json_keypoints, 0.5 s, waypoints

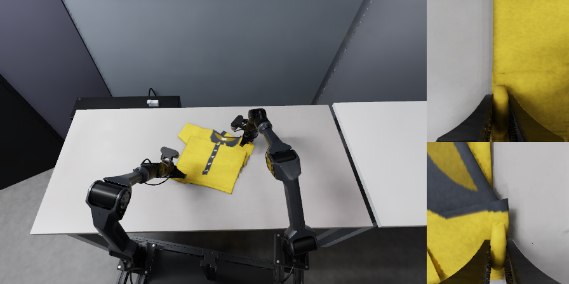R 502 -185 25, 8 8 -99, 78 -63 1, 12. L 351 170 25, 45 -19 -87, -38 -92 1, 12. Camera -136 -2 1013, 54 -1 -84, -3 -100 -1
{"right": {"points": [492.4, -194.3, 144.3, 489.4, -175.0, 24.8, 514.0, -194.7, 25.2]}, "left": {"points": [297.7, 193.6, 129.6, 345.4, 155.8, 24.9, 357.4, 185.1, 24.6]}}

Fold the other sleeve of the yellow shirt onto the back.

{"right": {"points": [493.2, -194.1, 144.4, 480.7, -168.1, 24.8, 522.6, -201.7, 25.2]}, "left": {"points": [298.3, 194.0, 129.2, 347.5, 161.4, 24.3, 355.0, 179.9, 24.0]}}
